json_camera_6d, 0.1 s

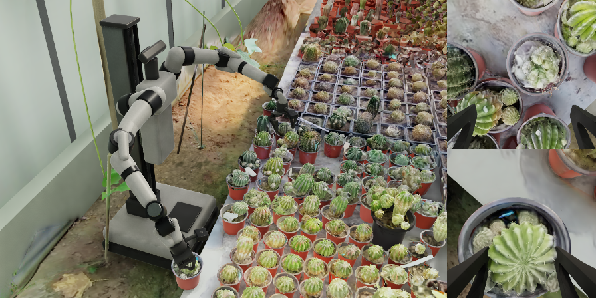R -124 402 1487, 31 68 66, 41 53 -74, 59. L 300 -99 2041, 14 93 33, -92 25 -31, 88. Camera 1299, 0 -83 -56
{"right": {"position": [-0.124, 0.402, 1.487], "rotation": [0.859, -0.499, 0.118, 0.411, 0.532, -0.741], "gripper": 0.059}, "left": {"position": [0.300, -0.099, 2.041], "rotation": [0.375, 0.262, -0.889, -0.917, 0.249, -0.312], "gripper": 0.088}}

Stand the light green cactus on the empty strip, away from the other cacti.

{"right": {"position": [-0.127, 0.412, 1.480], "rotation": [0.863, -0.493, 0.116, 0.403, 0.530, -0.746], "gripper": 0.040}, "left": {"position": [0.294, -0.054, 2.049], "rotation": [0.367, 0.282, -0.886, -0.923, 0.227, -0.310], "gripper": 0.090}}
